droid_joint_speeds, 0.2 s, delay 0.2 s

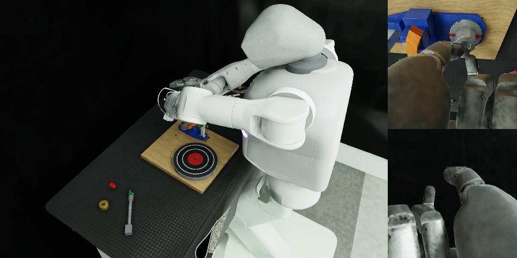R joints 72 -40 -9 73 2 -28 21, 604 -121 197, 56 83 5, -68 42 60, 25, tips -43 -79 196, -38 -110 194, -21 -77 97, -3 -80 91, 17 -87 79. L joints 91 -3 -40 54 -94 -8 13, 488 -51 78, -1 0 -100, 65 -76 -1, 9, tips -40 91 190, -39 107 190, -20 80 101, 0 82 92, 19 85 84. Camera -75 837 1086, 35 -61 -71, -86 -51 1

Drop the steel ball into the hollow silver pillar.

[0.00, 0.00, 0.00, 0.00, 0.00, 0.00, 0.00, 0.72, 0.000, 0.000, 0.000, 0.000, 0.000, 0.000, 0.000, 0.000, 0.000, 0.000, 0.000, 0.000, 0.000, 0.000, 0.000, -0.05, 0.03, -0.01, -0.08, -0.01, -0.02, 0.02, 1.00, 0.000, 0.000, 0.000, 0.000, 0.000, 0.000, 0.000, 0.000, 0.000, 0.000, 0.000, 0.000, 0.000, 0.000, 0.000]
